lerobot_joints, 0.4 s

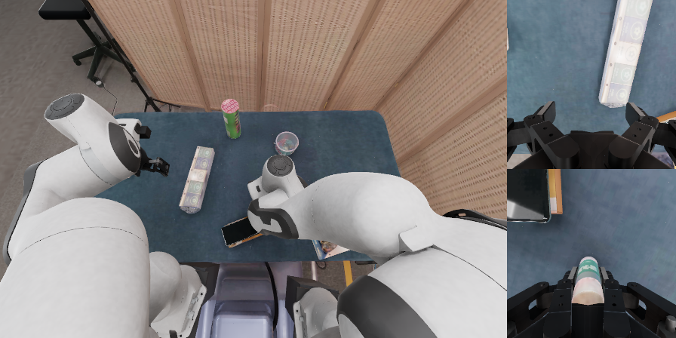R joints 20 12 9 -150 -6 162 -130, 369 -33 43, 0 0 -100, 87 49 0, 25. L joints 61 -38 -41 -155 -28 121 -11, 339 370 241, 0 -1 -100, 14 -99 1, 85. Camera 149 0 854, 38 6 -92, 15 -99 -1
{"right_j1.pos": 19.8, "right_j2.pos": 12.0, "right_j3.pos": 9.3, "right_j4.pos": -150.4, "right_j5.pos": -5.6, "right_j6.pos": 161.9, "right_j7.pos": -130.1, "right_grip.pos": 29, "left_j1.pos": 60.6, "left_j2.pos": -38.4, "left_j3.pos": -41.0, "left_j4.pos": -155.0, "left_j5.pos": -28.5, "left_j6.pos": 120.6, "left_j7.pos": -10.8, "left_grip.pos": 99}

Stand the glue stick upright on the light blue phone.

{"right_j1.pos": 20.5, "right_j2.pos": 11.9, "right_j3.pos": 9.0, "right_j4.pos": -150.4, "right_j5.pos": -5.4, "right_j6.pos": 162.0, "right_j7.pos": -129.9, "right_grip.pos": 0, "left_j1.pos": 60.6, "left_j2.pos": -38.4, "left_j3.pos": -41.0, "left_j4.pos": -155.0, "left_j5.pos": -28.5, "left_j6.pos": 120.6, "left_j7.pos": -10.8, "left_grip.pos": 100}
